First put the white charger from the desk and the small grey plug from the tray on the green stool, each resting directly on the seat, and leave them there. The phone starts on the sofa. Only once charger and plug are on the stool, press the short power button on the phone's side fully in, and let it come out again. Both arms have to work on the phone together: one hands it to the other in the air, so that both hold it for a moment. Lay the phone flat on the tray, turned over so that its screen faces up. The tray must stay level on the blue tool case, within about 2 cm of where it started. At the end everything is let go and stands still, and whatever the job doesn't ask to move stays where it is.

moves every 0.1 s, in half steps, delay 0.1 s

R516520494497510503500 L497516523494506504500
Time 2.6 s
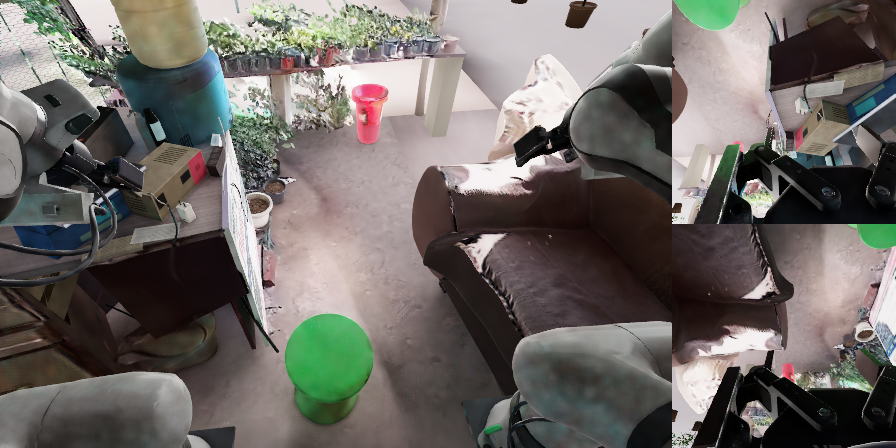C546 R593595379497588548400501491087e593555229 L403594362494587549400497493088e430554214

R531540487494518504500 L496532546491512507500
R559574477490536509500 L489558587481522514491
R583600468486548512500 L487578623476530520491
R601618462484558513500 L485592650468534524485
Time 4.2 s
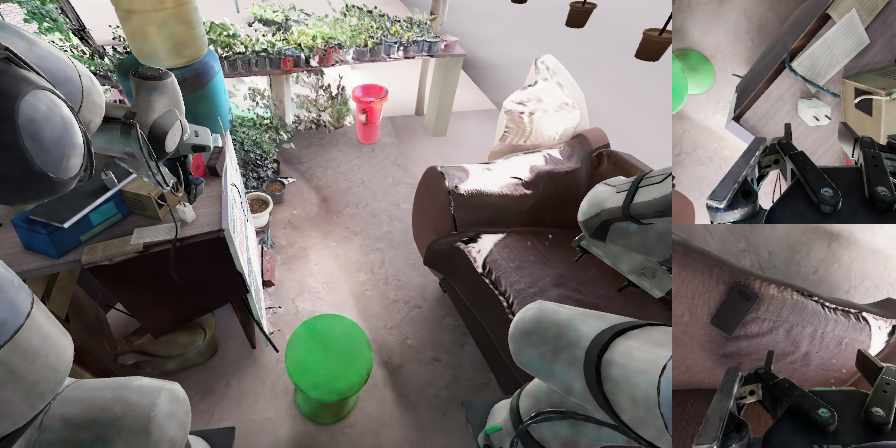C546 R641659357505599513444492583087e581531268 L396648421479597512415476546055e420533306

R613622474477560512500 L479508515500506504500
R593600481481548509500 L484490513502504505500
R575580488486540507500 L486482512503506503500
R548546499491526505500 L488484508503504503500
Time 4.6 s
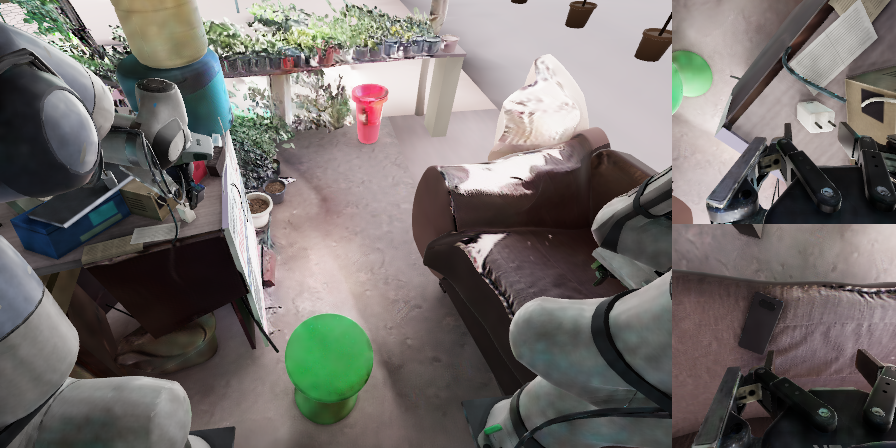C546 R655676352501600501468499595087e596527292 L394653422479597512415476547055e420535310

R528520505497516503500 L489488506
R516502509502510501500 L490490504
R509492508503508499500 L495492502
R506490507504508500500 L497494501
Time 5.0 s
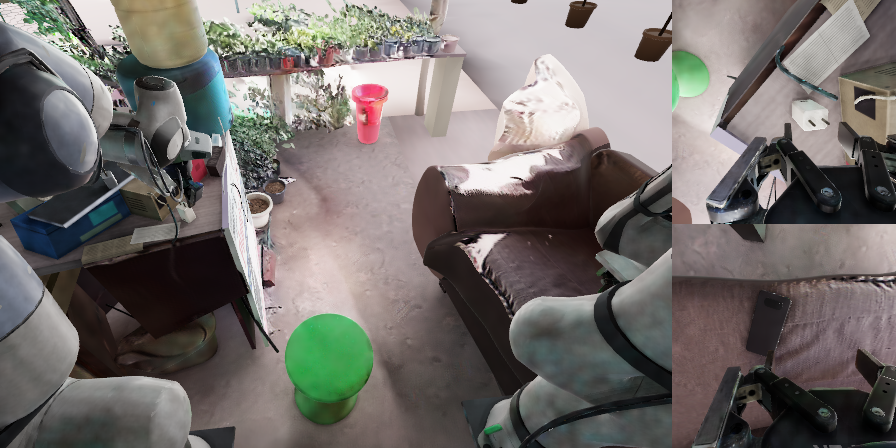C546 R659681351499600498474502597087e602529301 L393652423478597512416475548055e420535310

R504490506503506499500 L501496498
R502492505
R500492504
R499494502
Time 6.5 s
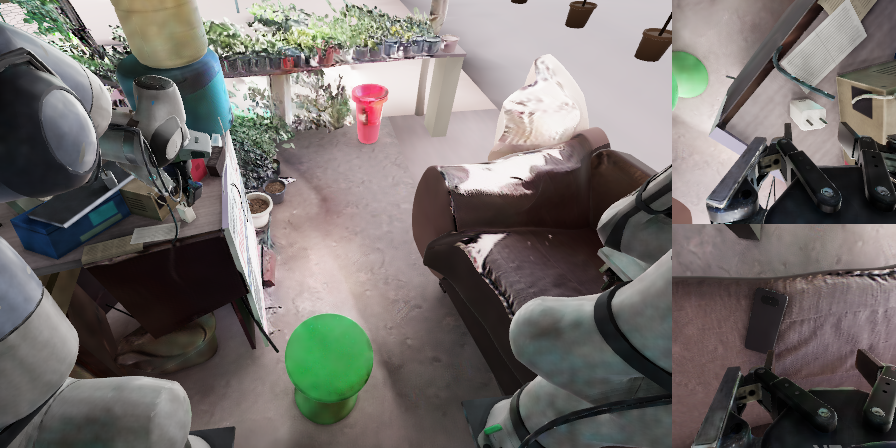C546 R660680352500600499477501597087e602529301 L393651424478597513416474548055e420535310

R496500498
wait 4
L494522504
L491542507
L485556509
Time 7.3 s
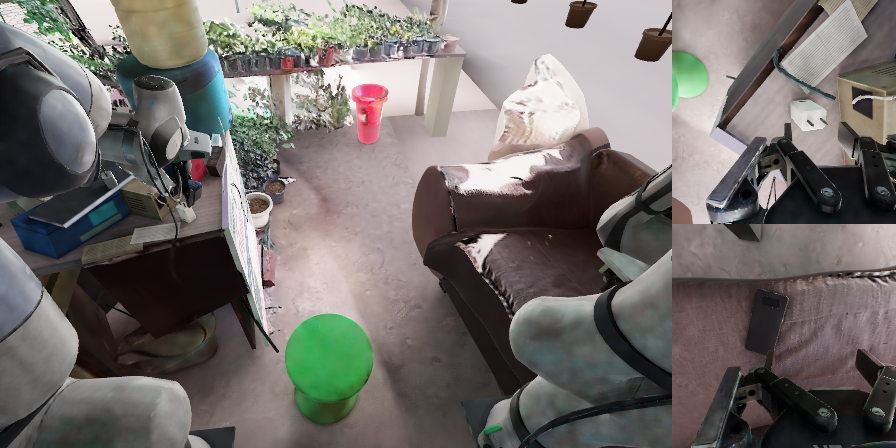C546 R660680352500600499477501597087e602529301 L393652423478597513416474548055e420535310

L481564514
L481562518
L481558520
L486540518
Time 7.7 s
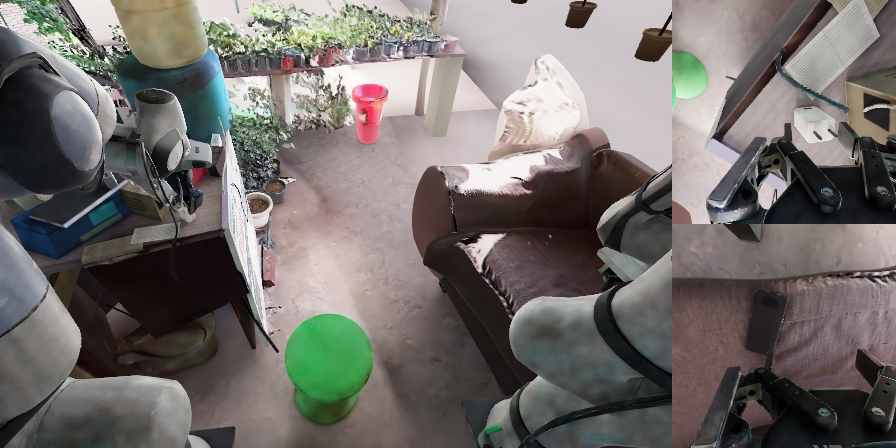C546 R660680352500600499477501597087e602529301 L392659423479597513416475549055e419536313

L489526517
L490514518
L490508518
L490508518
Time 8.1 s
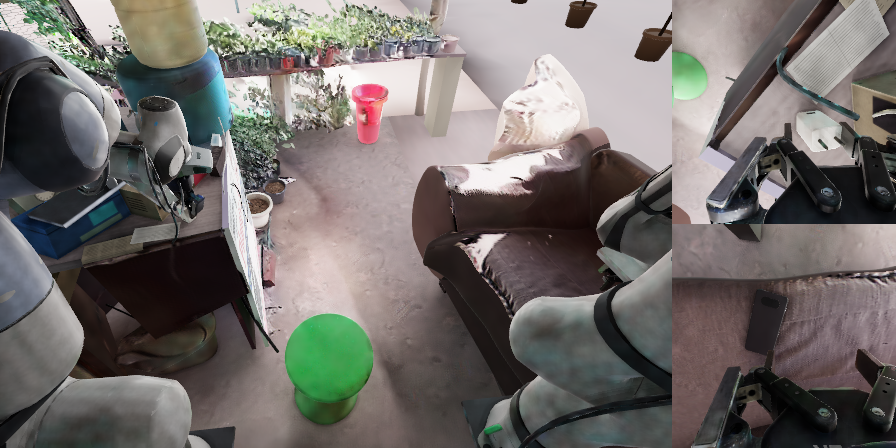C546 R659680352500600499477501597087e602529301 L391662423479597513416475549055e419538315

L491508516
L493508517
L495508511
L499504508
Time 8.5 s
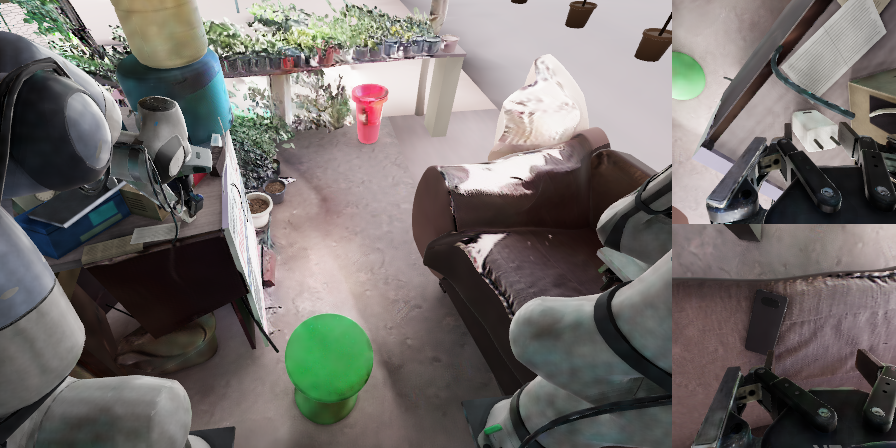C546 R659680352500600499477501597087e602529301 L390662425478597513416475549055e418538316

hold
hold
L502496496
L502496494
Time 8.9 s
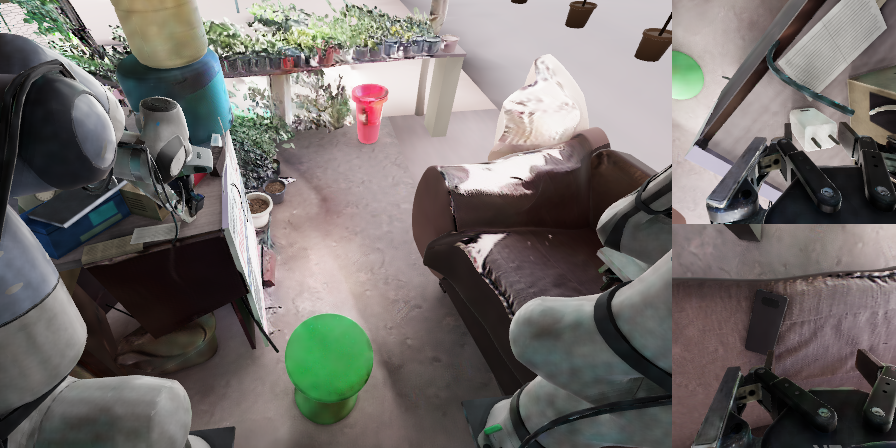C546 R659680352500600499477501597087e602529301 L390663426478597513416474548055e418539318

L502496494
L502496494
L502496494
L502496494
L502496494
L502496494
L502496494
L502498494
L502498494
L502500494
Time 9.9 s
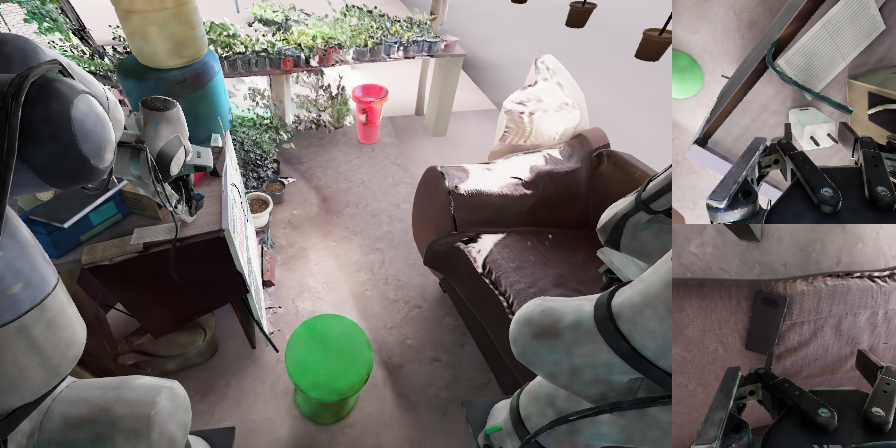C546 R659680352500600499477501597087e602529301 L390663426478597513416474548055e418539317

L502502494
L503502493
L502502494
L502500494
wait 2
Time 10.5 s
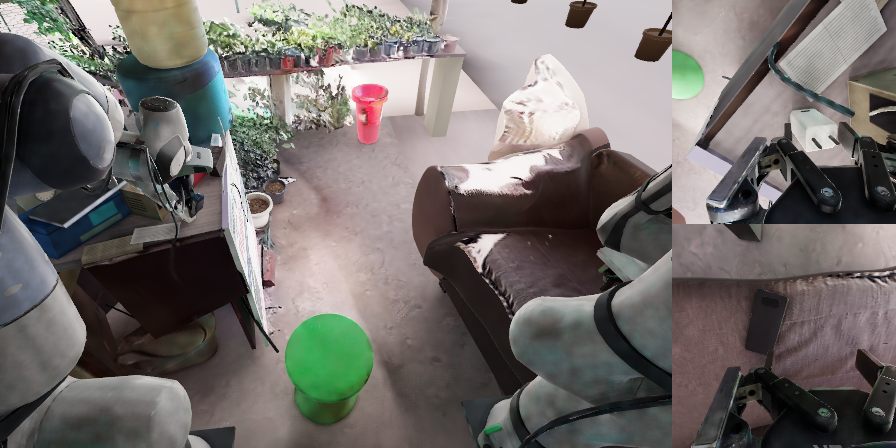C546 R659680352500600499477501597087e602529301 L390663425478597513416474548055e418539317

hold
hold
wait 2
L499500502500502500460
L499500502500502500460
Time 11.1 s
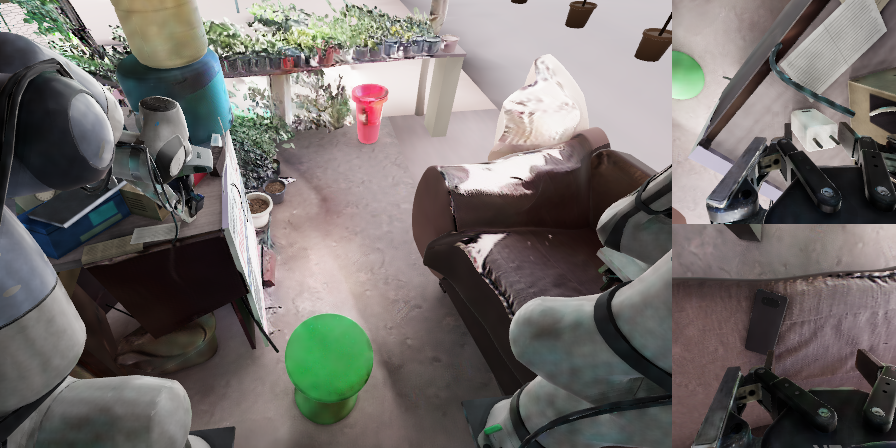C546 R659680352500600499477501597087e602529301 L390663425478597513416474548054e418539317

L499500502500500500460
L499502502500500500461
L497504501500500500462
L497504501500500500462
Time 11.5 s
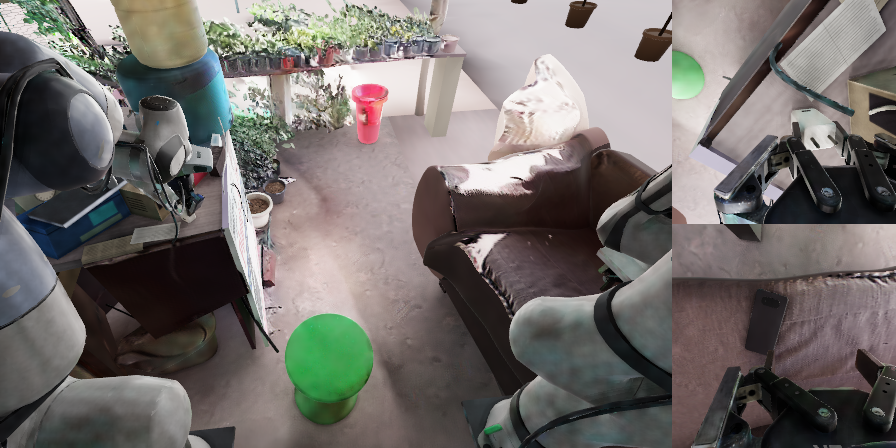C546 R659680352500600499477501597087e602529301 L391662425478597513416474548038e419538316

L497504501
L497504501
L497504501
L497504501
L505476498
L511448494
L543418475498500499490
L575394460
L620412438498500495490
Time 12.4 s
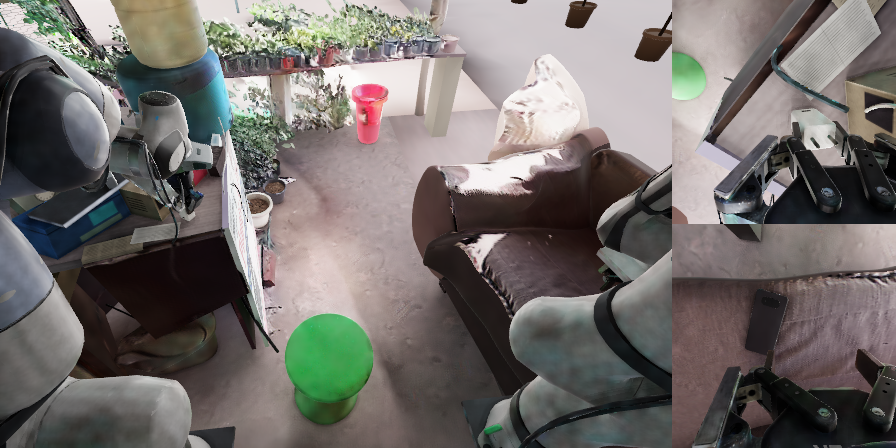C546 R659680352500600499477501597087e602529301 L392658424478597512416475549038e419537314

L649442420497500492490
L664478404498500490490
L666500401497500488490
L664510400497498488490
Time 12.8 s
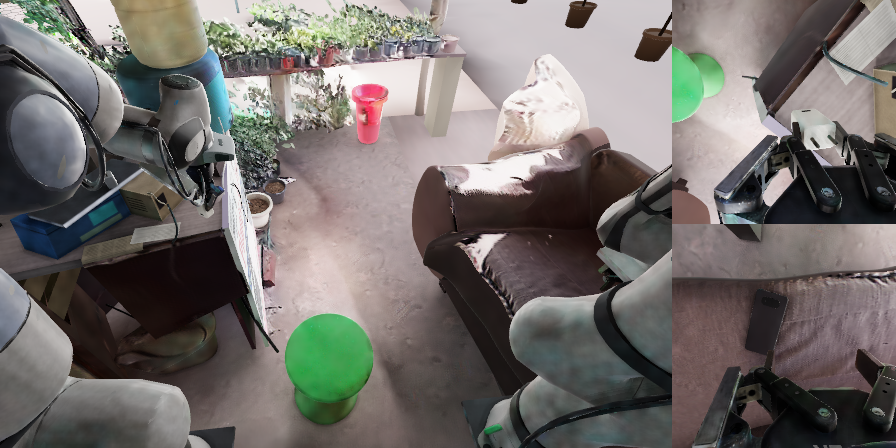C546 R659680352500600499477501597087e602529301 L413650415479597511417477550038e423532302

L660510403497496488490
L658520408497496488490
L658528413497496486490
L653550421497496486490
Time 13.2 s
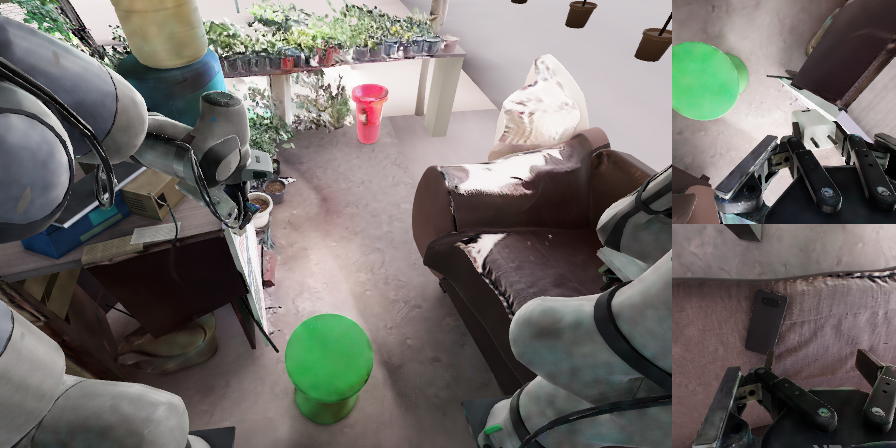C546 R659680352500600499477501597087e602529301 L436654401483598508416481551038e427530296

L646570431497496486490
L634596446498496484490
L626618458498496484490
L614642472496496483490
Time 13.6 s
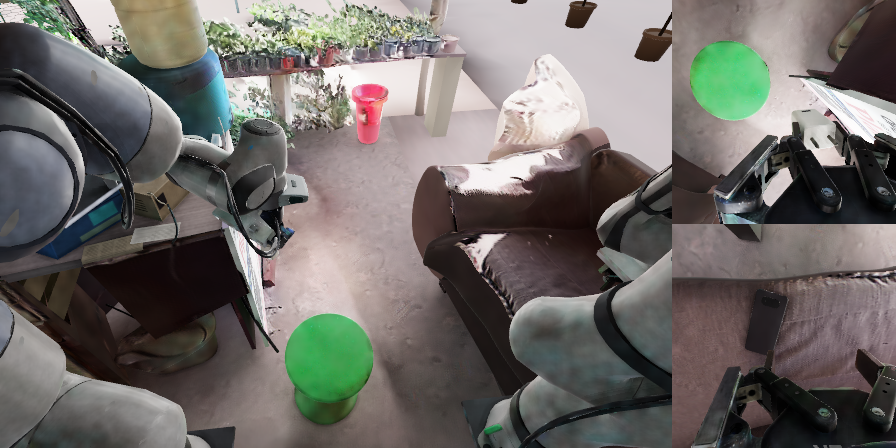C546 R659680352500600499477501597087e602529301 L454662390486599506416484551038e430530295

L603658483495496485490
L592668493497498488490
L584674501498498490490
L580674510498498490490
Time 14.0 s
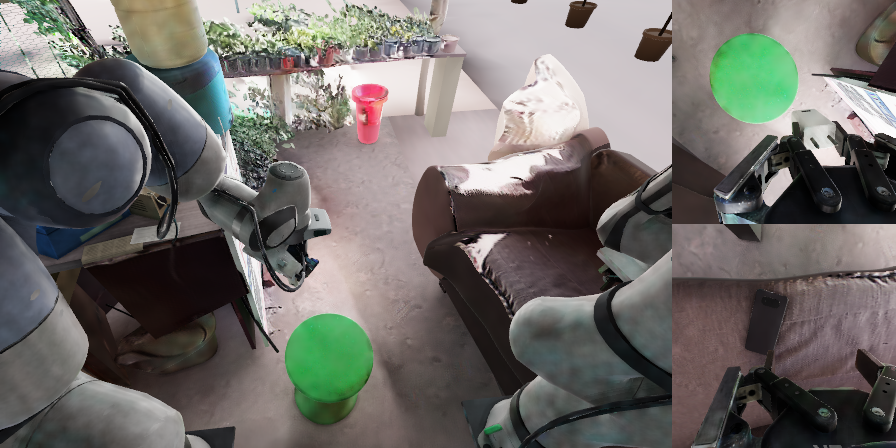C546 R659680352500600499477501597087e602529301 L470687382492600503414492551038e436537311

L580674516499498493490
L580676521499498493490
L580676521500498494490
L578678520500498494490
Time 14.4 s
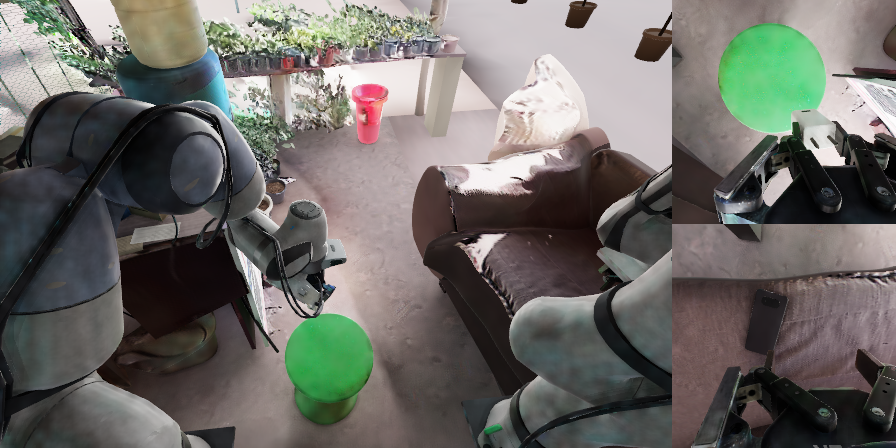C546 R659680352500600499477501597087e602529301 L480711379496600500414496551038e446552328

L577678519500498494490
L565668521502498494490
L554658525502498494490
L536644528504498495490
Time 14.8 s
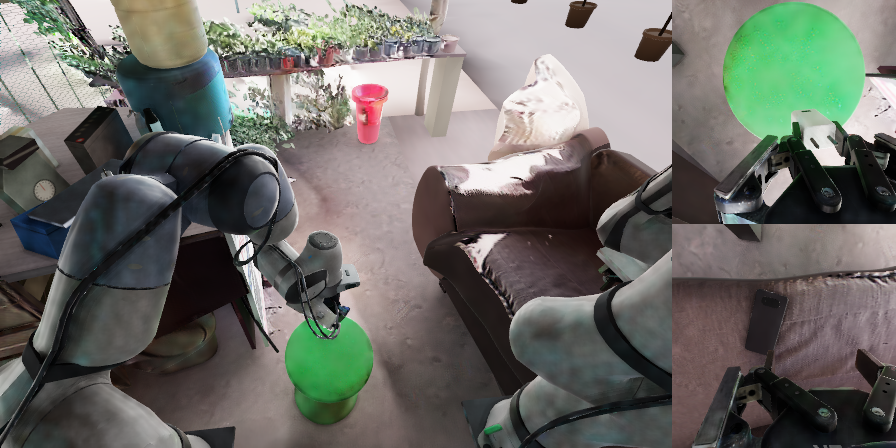C546 R659680352500600499477501597087e602529301 L490735377499600498414500551038e456571339

L524632530506498496490
L515610530505496498490
L512594529507496499490
L511572526507496499490
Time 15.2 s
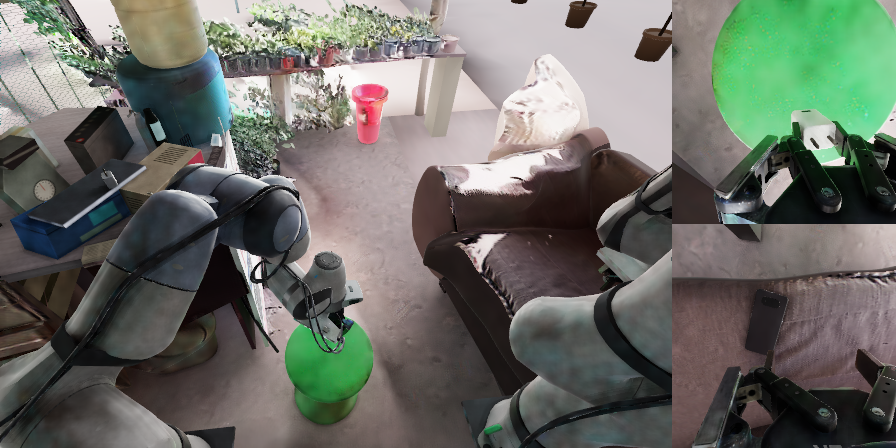C546 R659680352500600499477501597087e602529301 L492754377500600497414501551038e460588344

L511556524507496499490
L510542522504498500490
L510536522
L509524521
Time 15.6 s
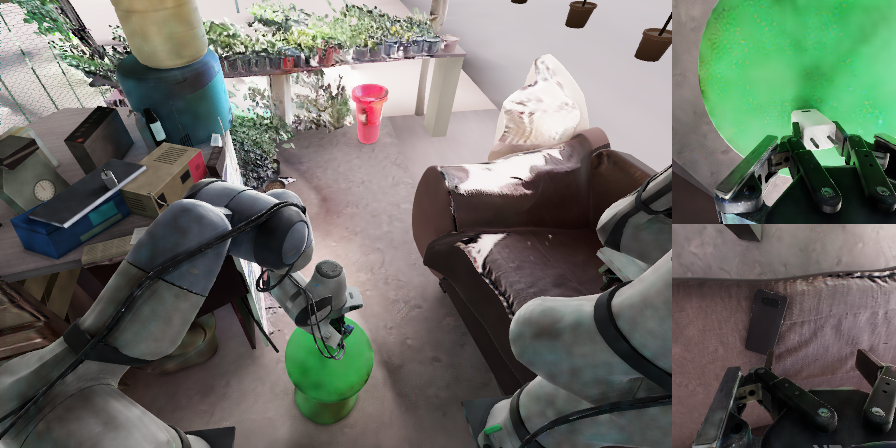C546 R659680352500600499477501597087e602529301 L493762378500600498414501551038e462596346

L507518518
L504514517
L504514517
L503514514
L503514514
L503514514
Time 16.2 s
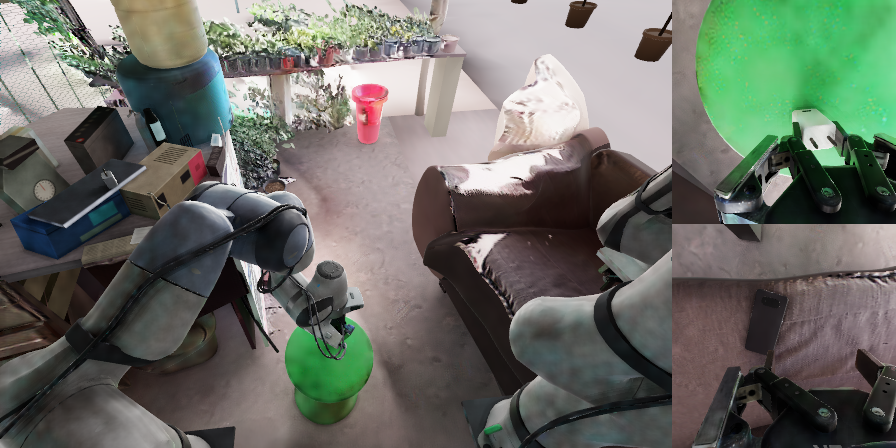C546 R659680352500600499477501597087e602529301 L493762379500600498414501551038e462597346

L501514513
L502514512
L498512510
L496512509
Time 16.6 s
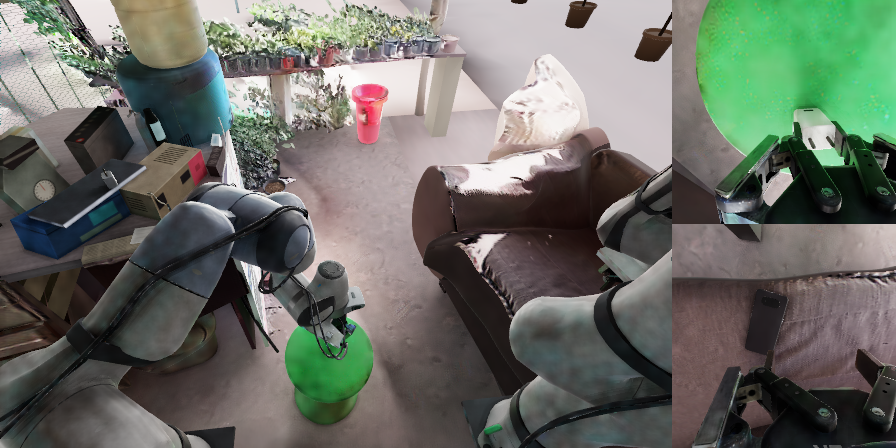C546 R659680352500600499477501597087e602529301 L494763380500600499414501551036e462598345

L494512508
L493510506502498501465
L493510506502498501465
L493510506502498501537
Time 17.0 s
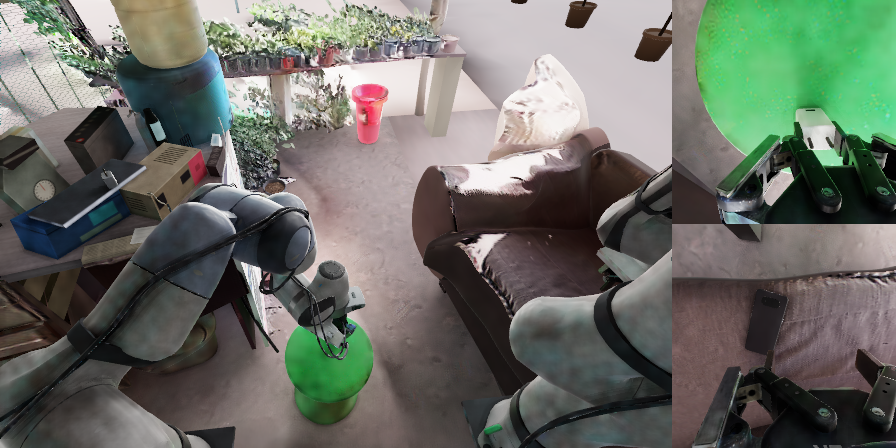C546 R659680352500600499477501597087e602529301 L494763380500600499414501551035e463598345

L493510506502498501537
L493510506502498501537
L497508503501498498528
L503500499501498498516
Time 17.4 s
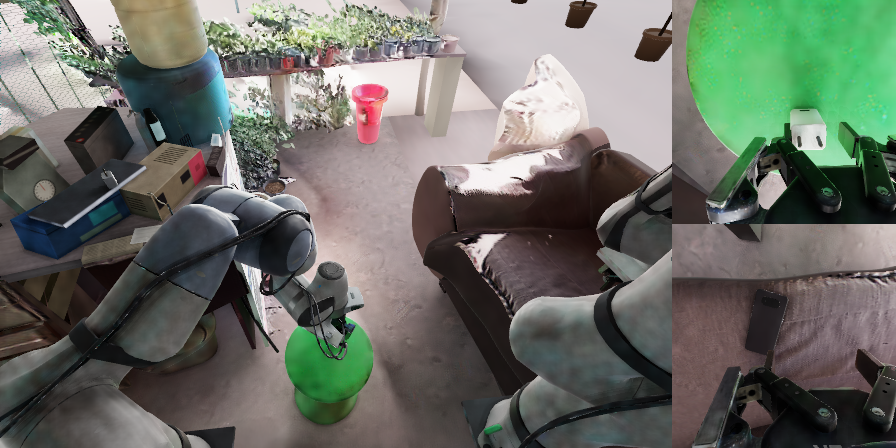C546 R659680352500600499477501597087e602529301 L493765381499600500414499551061e463600345

L506492496
L506488496
L504488495
L502488494
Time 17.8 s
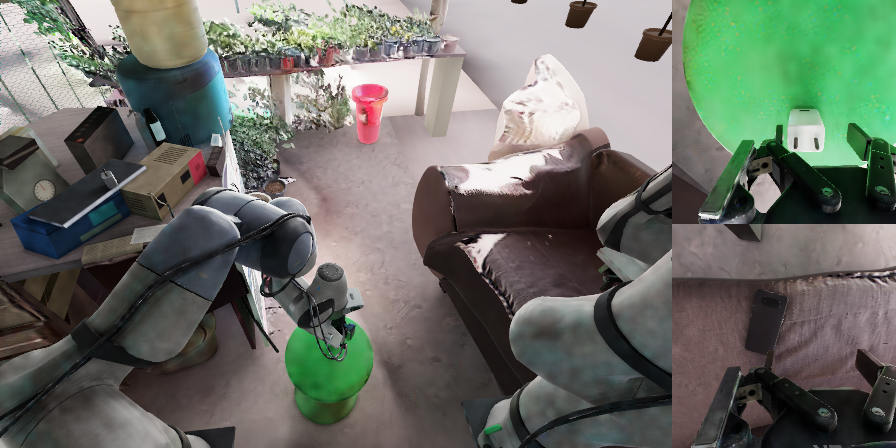C546 R659680352500600499477501597087e602529301 L493766381500600500413500550071e463601345

L500488496
L500488496
L498490495
L497492492
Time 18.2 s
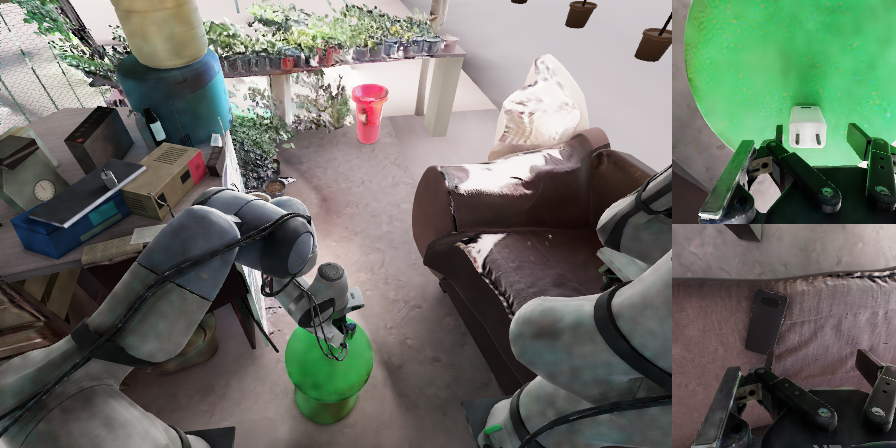C546 R659680352500600499477501597087e602529301 L494765382500600501414500550071e463600345

L496466490
L496438490
L494388493
L492348494
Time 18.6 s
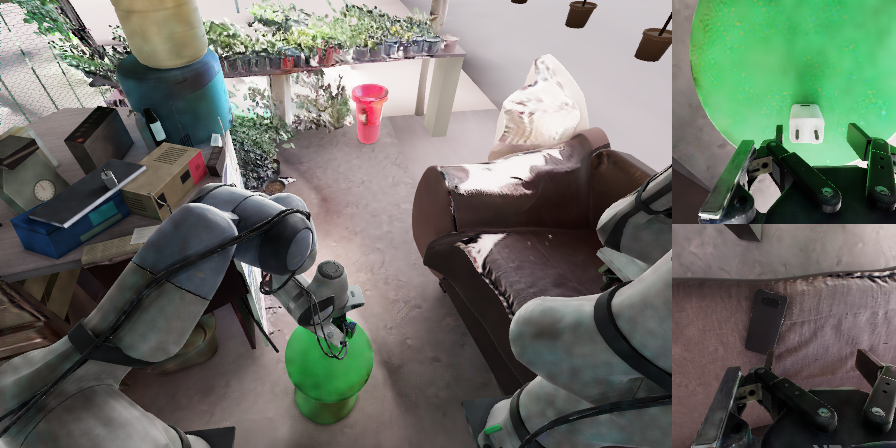C546 R659680352500600499477501597087e602529301 L494761382501600501413500550071e463596345

L473318493
L454304491495496502500
L432304491495496502500
L419308492496496500500
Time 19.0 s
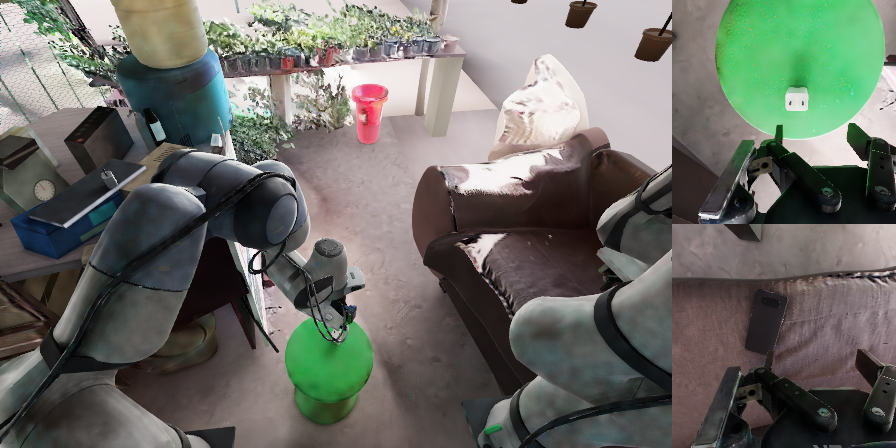C546 R659680352500600499477501597087e602529301 L493738383500600502412500548071e458576340

L414314492496498500500
L416318493496498500500
L421320497497498501500
L424318500
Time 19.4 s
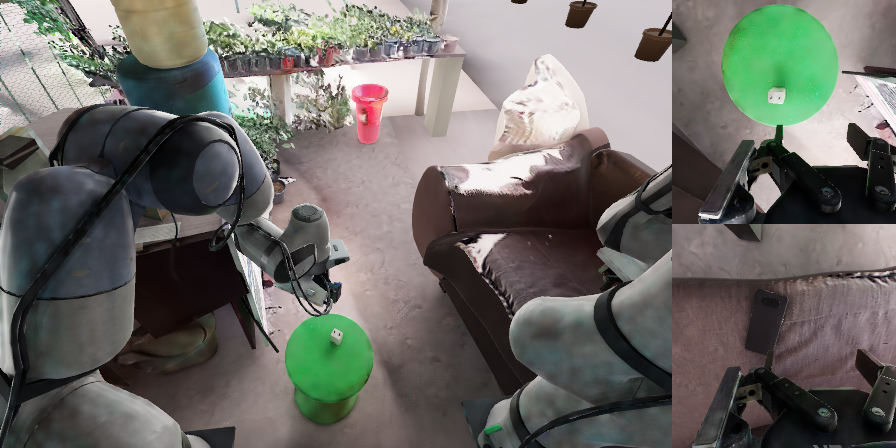C546 R659680352500600499477501597087e602529301 L482711383500600500410500544071e445553330

L427318504500500500500
L426316506500500500500
L425316507502500501500
L426316510502500501500
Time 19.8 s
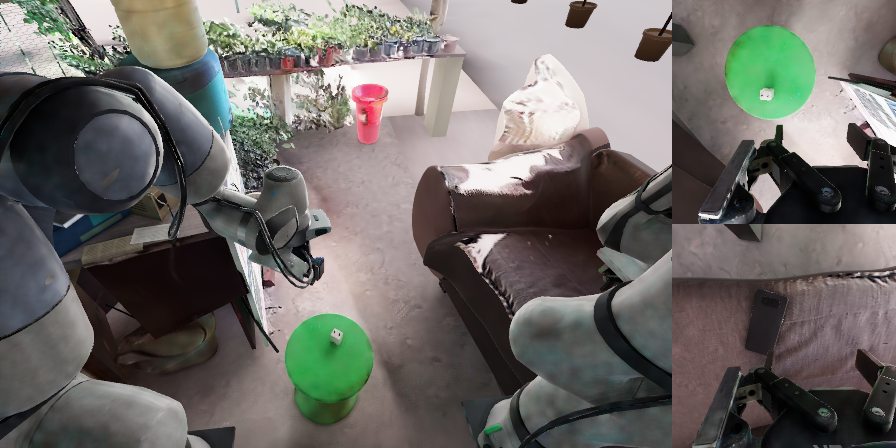C546 R659680352500600499477501597087e602529301 L471686383500600499409501541071e434537312

L425316512503500499500
L427316515503500499500
L419322522504500500500
L409326531504498500500
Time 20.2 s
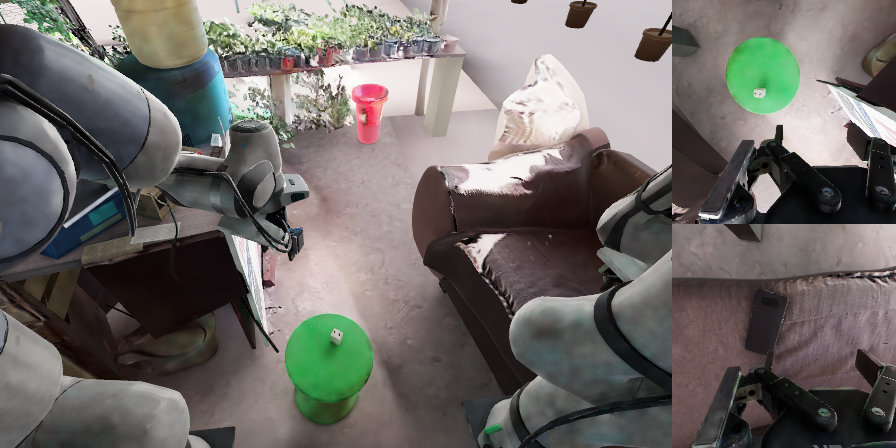C546 R659680352500600499477501597087e602529301 L461660383500600498407501538071e430529291

L394338544
L382346559503498499500
L368366572
L357384583501498498500
